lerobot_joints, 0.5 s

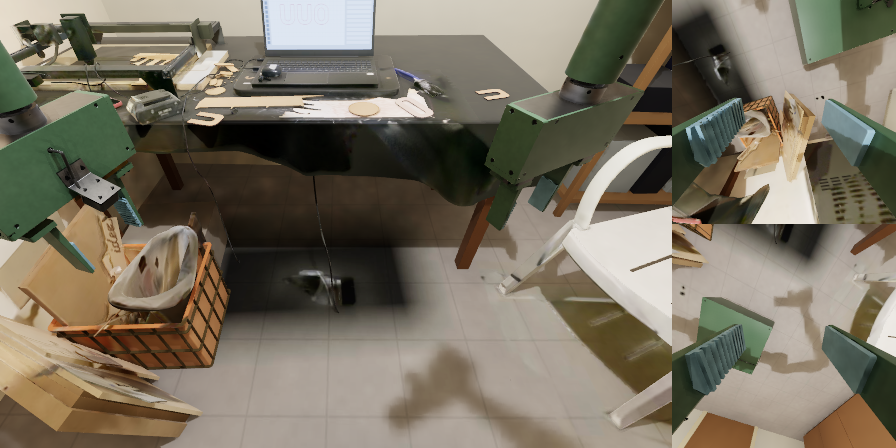R joints 54 72 -42 -95 141 75 24, 454 -257 90, 0 1 -100, 42 -91 -1, 72. L joints -14 64 -31 -111 -118 118 12, 419 271 89, 0 0 -100, -95 31 0, 73. Torso joints 410. Base. Head -3 44. Camera 141 -5 377, 71 -2 -70, -3 -100 -1
{"right_j1.pos": 54.1, "right_j2.pos": 71.5, "right_j3.pos": -41.8, "right_j4.pos": -94.5, "right_j5.pos": 141.3, "right_j6.pos": 74.7, "right_j7.pos": 24.1, "right_grip.pos": 84, "left_j1.pos": -14.2, "left_j2.pos": 63.9, "left_j3.pos": -31.0, "left_j4.pos": -111.3, "left_j5.pos": -118.5, "left_j6.pos": 118.3, "left_j7.pos": 12.2, "left_grip.pos": 85, "t1.pos": 410.3, "forward.pos": 0.0, "left.pos": 0.0, "turn_left.pos": 0.0, "pan.pos": -3.0, "tilt.pos": 43.9}

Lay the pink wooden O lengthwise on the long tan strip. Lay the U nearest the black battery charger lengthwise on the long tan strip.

{"right_j1.pos": 54.1, "right_j2.pos": 71.5, "right_j3.pos": -41.8, "right_j4.pos": -94.5, "right_j5.pos": 141.3, "right_j6.pos": 74.7, "right_j7.pos": 24.1, "right_grip.pos": 84, "left_j1.pos": -14.2, "left_j2.pos": 63.9, "left_j3.pos": -31.0, "left_j4.pos": -111.3, "left_j5.pos": -118.5, "left_j6.pos": 118.3, "left_j7.pos": 12.2, "left_grip.pos": 83, "t1.pos": 410.3, "forward.pos": 24.8, "left.pos": 0.2, "turn_left.pos": 0.0, "pan.pos": -3.0, "tilt.pos": 43.8}
